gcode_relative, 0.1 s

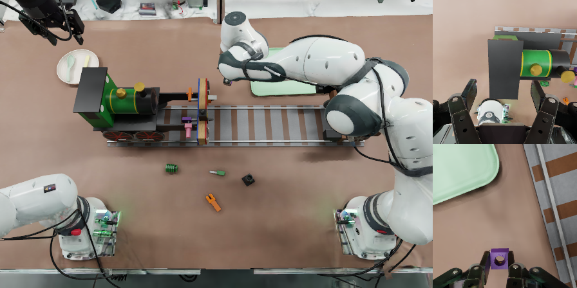R 570 -27 76, 2 2 -100, -96 27 -1, 24. L 444 452 457, 0 0 -100, 3 -100 0, 70. Camera -92 21 1039, 35 1 -94, 0 -100 -1

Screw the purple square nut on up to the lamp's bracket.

T1 G91 G1 X-5.3 Y0.9 Z21.9 A2.2 B-0.8 C5.2 S0.2
T2 G91 G1 X0.0 Y0.0 Z0.0 A0.0 B0.0 C0.0 S70.3
